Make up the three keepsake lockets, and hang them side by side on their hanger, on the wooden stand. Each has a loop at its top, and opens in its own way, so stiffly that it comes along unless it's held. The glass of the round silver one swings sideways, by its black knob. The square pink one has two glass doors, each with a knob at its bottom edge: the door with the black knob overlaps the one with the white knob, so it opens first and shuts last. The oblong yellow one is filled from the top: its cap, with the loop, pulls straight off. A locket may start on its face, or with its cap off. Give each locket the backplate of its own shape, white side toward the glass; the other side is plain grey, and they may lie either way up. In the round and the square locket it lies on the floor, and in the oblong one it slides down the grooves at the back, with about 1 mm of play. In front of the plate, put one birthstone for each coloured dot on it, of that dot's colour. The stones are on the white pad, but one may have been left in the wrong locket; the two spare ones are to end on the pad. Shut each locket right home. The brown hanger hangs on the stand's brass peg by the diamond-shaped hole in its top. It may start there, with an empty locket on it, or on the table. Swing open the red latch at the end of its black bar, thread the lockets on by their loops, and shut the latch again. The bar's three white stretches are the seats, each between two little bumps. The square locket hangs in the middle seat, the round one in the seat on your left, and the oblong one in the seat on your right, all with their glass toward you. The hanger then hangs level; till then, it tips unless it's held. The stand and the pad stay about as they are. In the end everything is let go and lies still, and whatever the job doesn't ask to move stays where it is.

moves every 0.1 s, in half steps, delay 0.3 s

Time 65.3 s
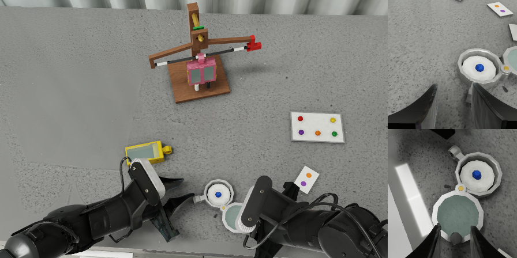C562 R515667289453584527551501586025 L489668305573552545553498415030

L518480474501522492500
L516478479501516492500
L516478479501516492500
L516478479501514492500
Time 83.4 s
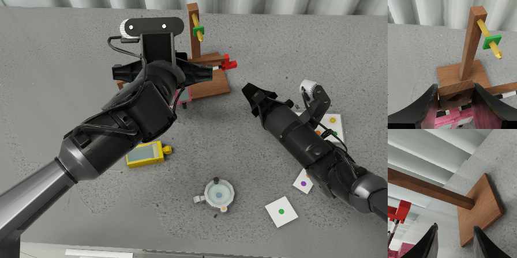C562 R517649351448520583540592503031 L485625354501560580600497500030

R491468511503488538500 L503526516
R492464503508492521500 L501520514
R494462501511496509500 L499522512496498504490
R496462500510498505500 L501524512496498504490
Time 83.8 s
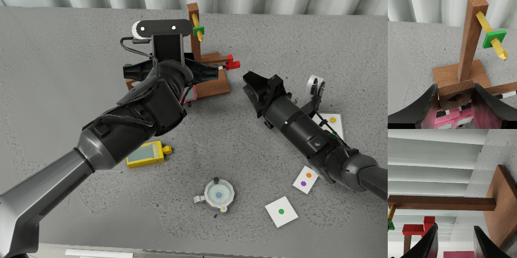C562 R517649357440506580504600496031 L487630358501560580600498501030

R496464500510498505500 L501518510
R496464500510498505500 L501510506
R498468498510498505500
R498476498508498503500
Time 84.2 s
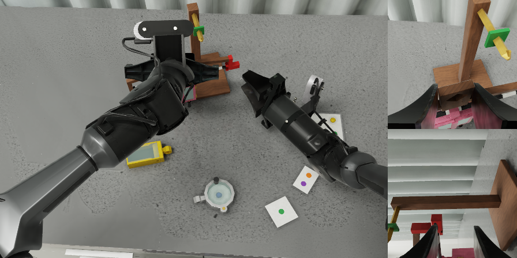C562 R517649358439503579499600495031 L487632359500561580600499501030

R500482498
R500488498
R500494500
hold
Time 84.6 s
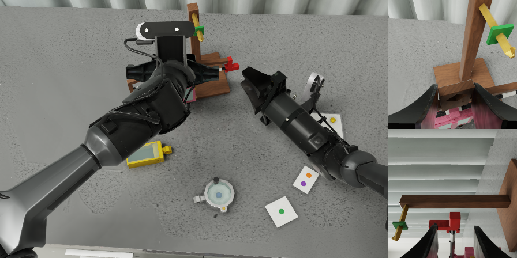C562 R516646358438500579498600498031 L487633360499561579600500501030

hold
hold
hold
R493504515
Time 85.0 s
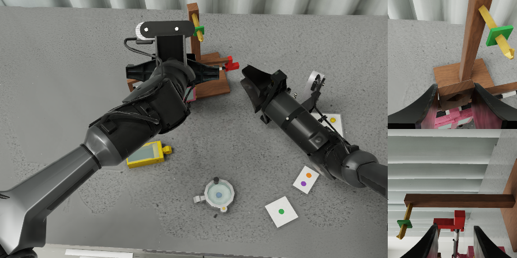C562 R516645358438498578497600500031 L487633360499561579600500501030

R485504531502498502500
R479508540
R475516538
R475516532
R474516528
R484518519
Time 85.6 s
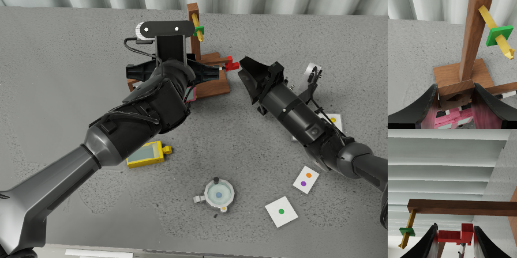C562 R515643363438495578496600503031 L487633360499561579600500501030

R491518511 L504500496
R492516503 L506500496
R494516502 L506500496
R494516501 L506500496
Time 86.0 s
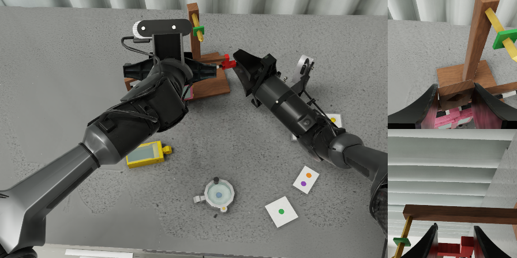C562 R512643367437495578496600504031 L486633361498561579600500503030

R496514500 L506500498
R500506502
R502504502
R504502502
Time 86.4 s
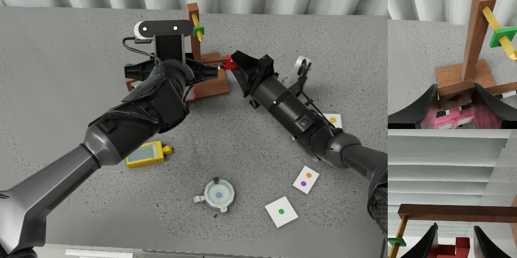C562 R511645367437496577497600502031 L487633360498561579600500502030

hold
hold
hold
R502500500502500500479
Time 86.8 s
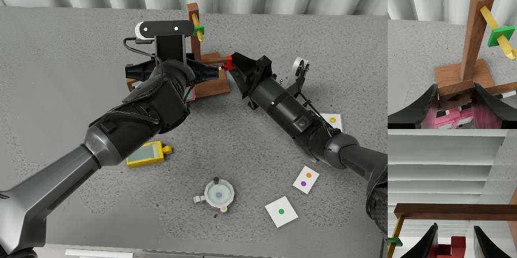C562 R510645367437497578497600501031 L487633360499561579600500502030

R502500500502500500479
R502500500502500500489
hold
hold
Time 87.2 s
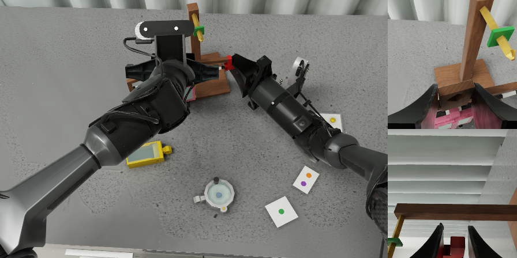C562 R510646367437497578497600501016 L487633360499561579600500502030

hold
hold
hold
R504494500513502485500
R508492501525502468500
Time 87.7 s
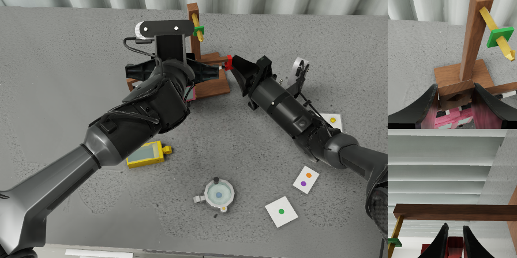C562 R511646367437497578497600501012 L487633360499561579600500502030

R512486503540504450500
R514480503549506440500
R514476503553506433500
R512472501554506429509
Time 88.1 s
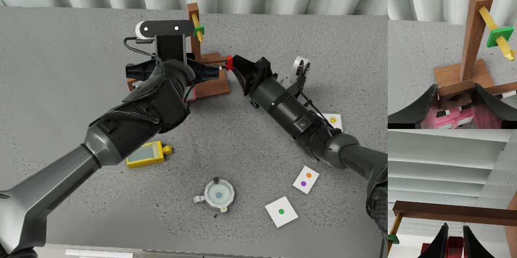C562 R511646367437497578506599509012 L487633360499561579600500501030

R510468501554506429514
R508468501554506429500 L496498498
R502466500552506431493 L496498498
R498466498552504431487
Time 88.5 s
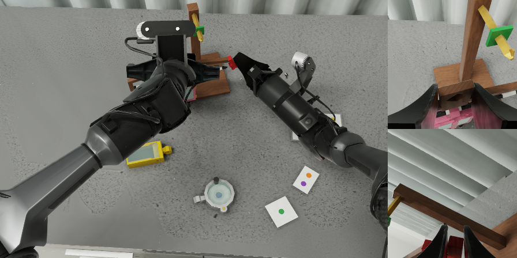C562 R513645367437497578539586534016 L488633360499561579600500501030

R494468497550504432493
R494468497550506432500
R492470497551506433500
R490472497551506433500
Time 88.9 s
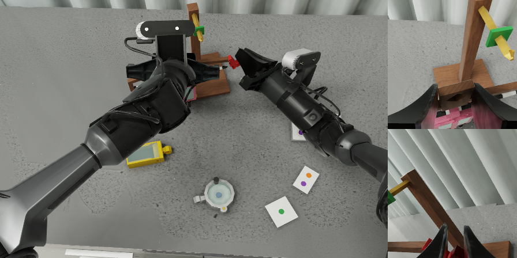C562 R514642367438497578566551555013 L488633360499561579600500501030

R484474495549506434500
R479474494547506436500
R477476494540504446500
R477478494532504457500
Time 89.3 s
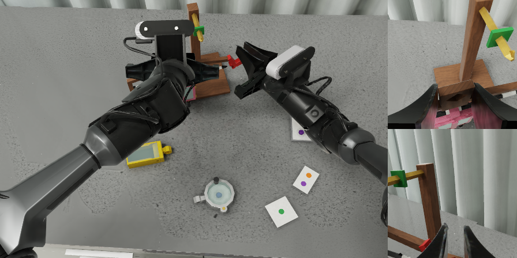C562 R514639368438498579579505562013 L487633360499561580600500502030

R484482495518502474500
R490486499507502489500
R496488500
R498490500
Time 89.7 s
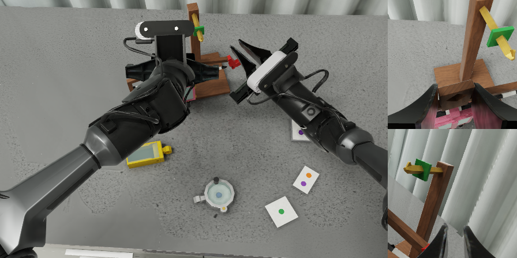C562 R512638367438498579575467558013 L487633360499561579600500502030

R498490500
R496490500
R498490500
R498494500
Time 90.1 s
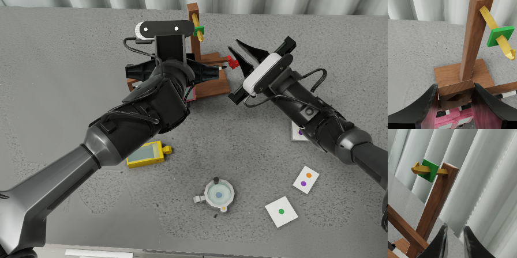C562 R511637367438499579573462557013 L487633360499561579600500502030

hold
hold
hold
R504502502500500500515
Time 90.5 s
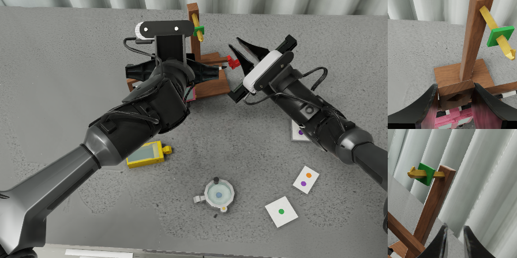C562 R512636367439499579574464557013 L487633360499561579600500502030

R506502501500500500514
R504502502500500500508
R504502502
R519504484
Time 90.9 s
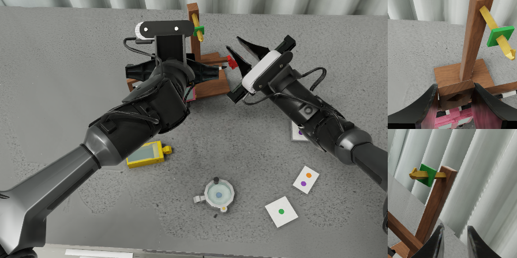C562 R511636367439499579574464557023 L487633360499561579600500502030

R531506467
R540508454
R538510451
R523508466
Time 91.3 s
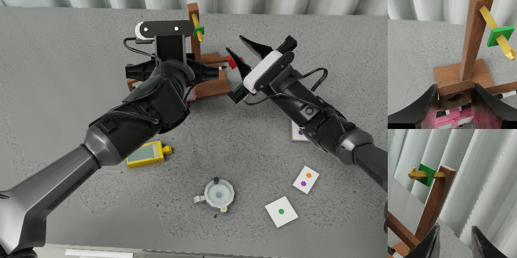C562 R512636366439499579575465557027 L487633360499561579600500502030

R510508481
R501508492
R499510494
R499510494
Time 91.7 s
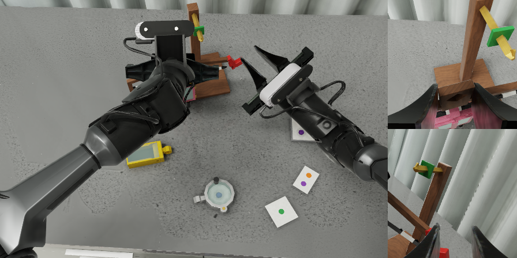C562 R518636360440499580575465556027 L487633360499561579600500502030

R502510496
R500508496
R500506498
R500506500
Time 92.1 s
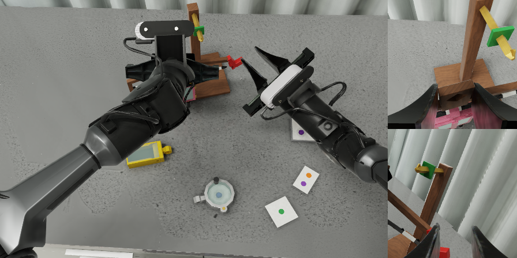C562 R518636360439498580575465556027 L487633360499561579600500502030

R500504500
R500504502
R500504502
R500504502
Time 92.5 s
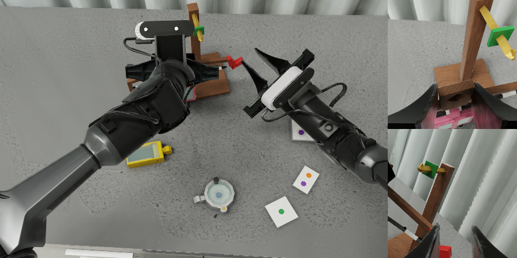C562 R518636359439498579574464557027 L487633360499561579600500502030

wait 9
R500504502487498513500
R499508506474498528500
R497514510462496547500
R497516512455496556500
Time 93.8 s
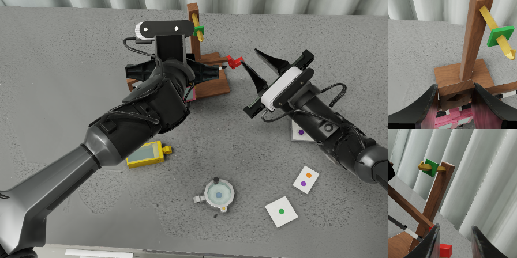C562 R518637359439499579574465557027 L487633360499561579600500502030

R495516512451496562500
R495510512451496566500
R493508513451494566500
R493506513452494568500
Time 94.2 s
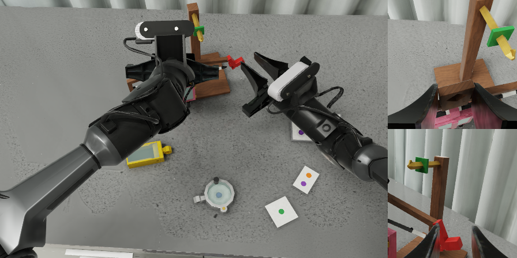C562 R517640360438501579578496562027 L487633360499561579600500502030

R491506513453494566500
R491508511453494566500
R491506511455496564500
R493504511457496562500
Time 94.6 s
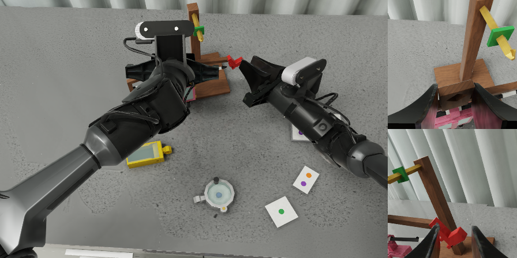C562 R517643362437501578571542557027 L487633360499561579600500502030

R489498511466496549500
R487492513477496538500
R481488518490496523500
R478486522497498510500
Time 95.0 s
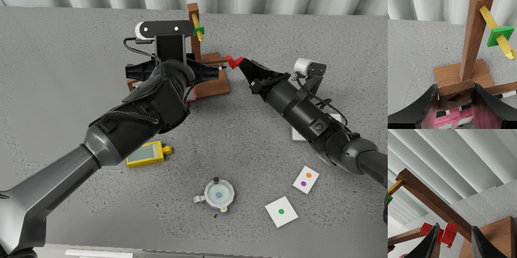C562 R516646364438501578551576540027 L487633360499561579600500502030

R481484514
R487484507
R492486503 L506500498
R494486501 L508500497
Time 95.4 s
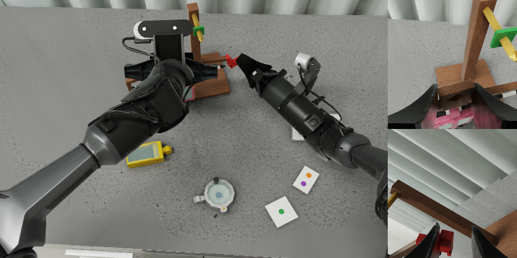C562 R514646367437499578540586533027 L486633360498561579600500503030

R494486501 L508500497
R494486501 L508500497
R494486501 L508500497
R496488500 L508500497
R498488498 L508500497
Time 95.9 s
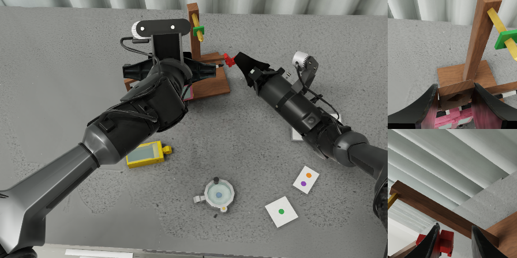C562 R514646367437499578540586533027 L486633361497561579600500504030

R498488498 L508500497
R498490498 L508500497
R498490498 L508500497
R498492498 L508502497
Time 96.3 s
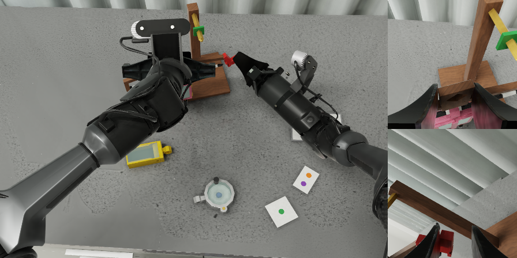C562 R513646367437500578540586533027 L485633361497561579600500504030

R500494500 L508502497
R504502500 L492502505
R504508498 L481502510500492500490
R504508498 L483502509500492500490
R504506498 L485500507
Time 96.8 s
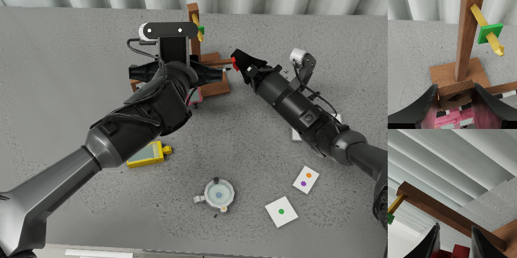C562 R512643367437498577539585535027 L489633359501561579600499499030

R502506498 L488500505
R502506500 L490502505
R502504500 L494500502
hold
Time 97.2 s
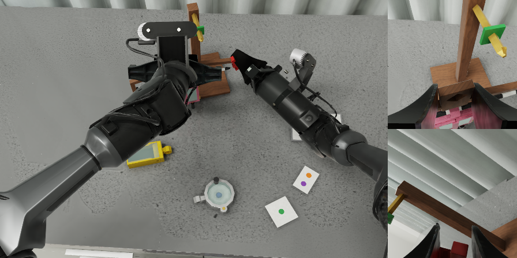C562 R512644367437498577540585534027 L488633359500561579600499500030

hold
hold
R500500500500500500483
R500500500500500500483
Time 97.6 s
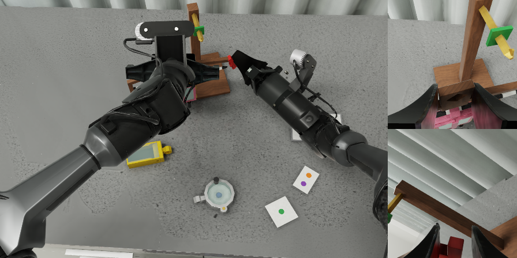C562 R513644367437499577540585534027 L487633360499561579600499502030

R500500500500500500491
hold
hold
hold
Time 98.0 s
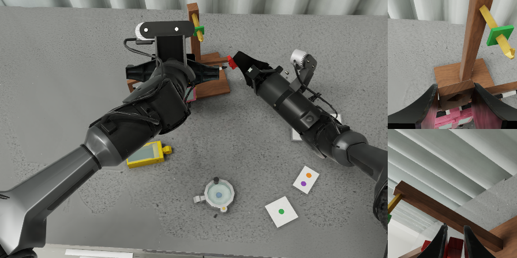C562 R513644367437499578540585534013 L487633360499561579600500502030

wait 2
R500494500513500487500
R502490500524502472500
R504482500538504453500
R502478500547504442500
R500474500551504435509
R498474500553504433500
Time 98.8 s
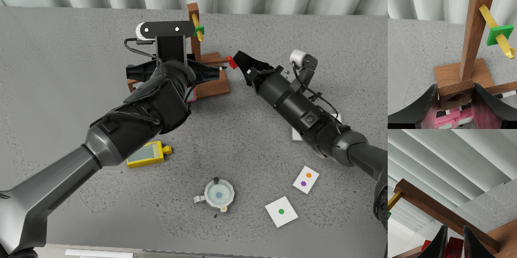C562 R513644367437498578546580539013 L487633360499561579600500502030

R494474499552506431500
R492476499550506432500
R488476497551506433500
R488478497551506433500
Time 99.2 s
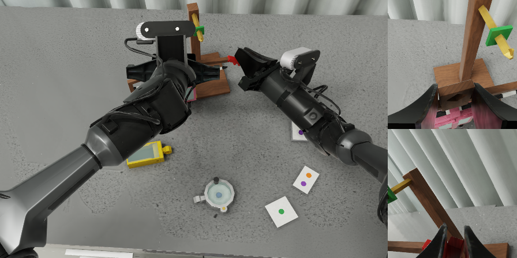C562 R514642367437498578568547556014 L488633360499561579600500502030

R486480497549506436500
R484482499547506436500
R480482498536504449500
R476484496527504462500
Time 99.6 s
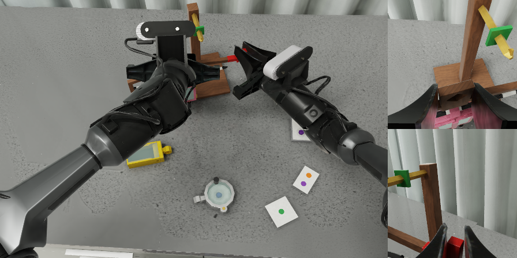C562 R514639367438498579578509562014 L488633360499561579600500502030

R482488498514502479500
R486492499507500489500
R490492499
R492492499
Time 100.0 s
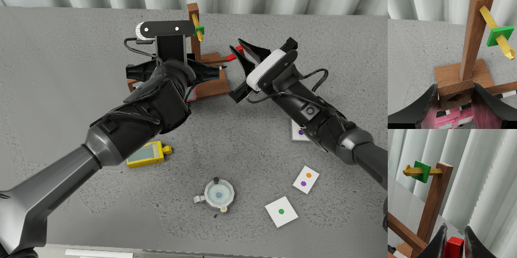C562 R512637367439500579575469558014 L487633360498561579600500502030

R492492499
R492494499
R492494499
R494494499
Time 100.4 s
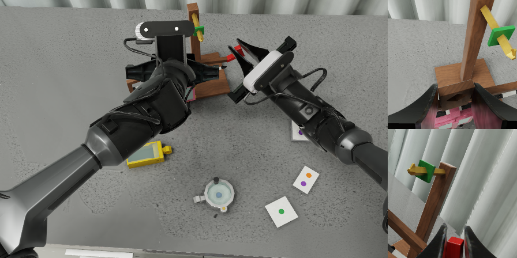C562 R512637367439500579574466557014 L487633360498561579600500503030

R494496499
R496496498
R498498498
hold
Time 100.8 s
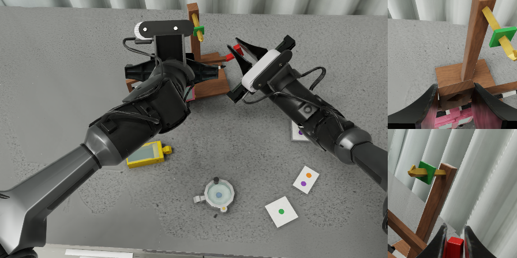C562 R511637368439500579574465557014 L487633360498561579600500503030

hold
R502500500500500502514
R506502501500500502514
R510506503500500502507
R517510507
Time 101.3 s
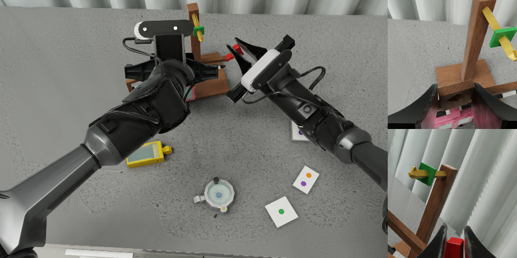C562 R511636367439500579574465558017 L487633360498561579600500503030

R517512507
R517514507 L498504500
R529518491
R544522474496504496500
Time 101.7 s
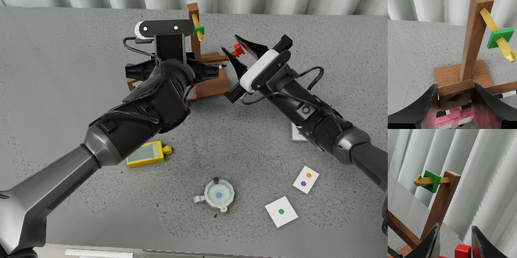C562 R509635367437498578574466559027 L487633360499560580600499502030

R553522463496504496500
R553518459
R540516477
R527516492
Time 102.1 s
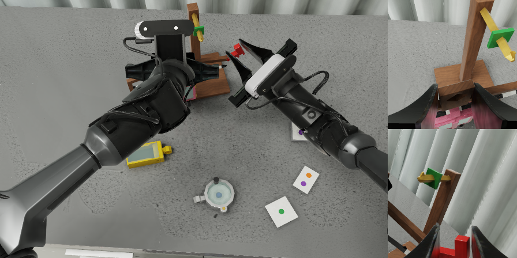C562 R512636363437499578573466559027 L487633360499560580600499502030

R520518504
R519520506496504498500
R517520509496504498500
R517520509496504498500
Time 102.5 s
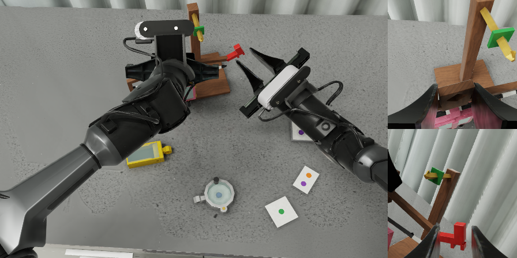C562 R516635358437498577573465559027 L487633360499561580600500502030

R515518507496504498500
R508516505
R502512504
R500510504
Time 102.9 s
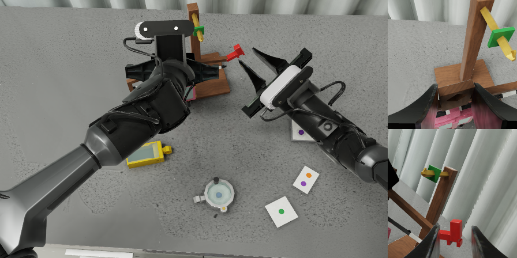C562 R517636359438498578574465558027 L487633360498561580600500502030

R500508504
R500506502
hold
hold
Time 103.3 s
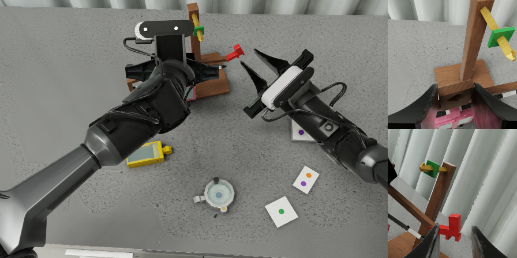C562 R518637359438500578574466558027 L487633360498561580600500502030

hold
R496502478493506507540
R492506456487512511540
R465524441479520518537
R438536435478524520517
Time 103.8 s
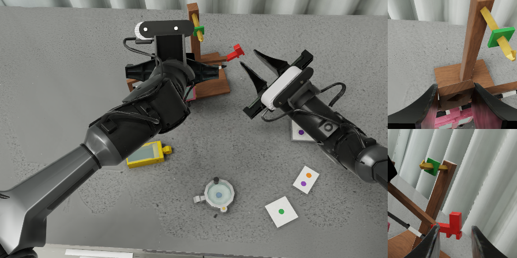C562 R518638359438500579574467558034 L487633360498561580600500502030

R411558447476524522506
R398570462476524520500
R393576487478524520500
R392574505480522520500
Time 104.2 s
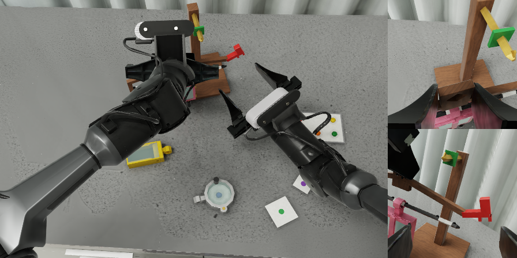C562 R510643350446504584582480553077 L487633360498561580600500502030

R411550520487518517500
R430530524493512515500
R457504516501504508500
R472488506504498504500
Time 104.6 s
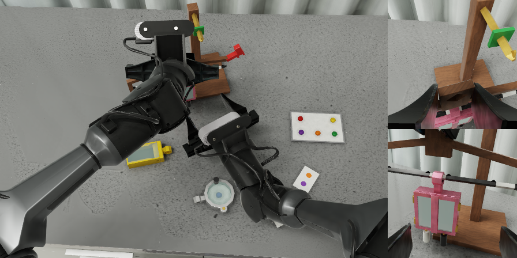C562 R493658347458514590591497542078 L487633360498561580600500502030

R480478498508494501500
R482474496508492499500
R481476494508492499500
R479474494508492499500
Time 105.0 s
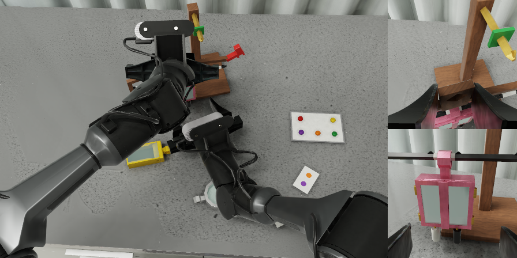C562 R489664350464517592593504536078 L487633360498561580600500502030

R482476496508492499500
R488480497506494499500
R492486497504496500500
R496488498
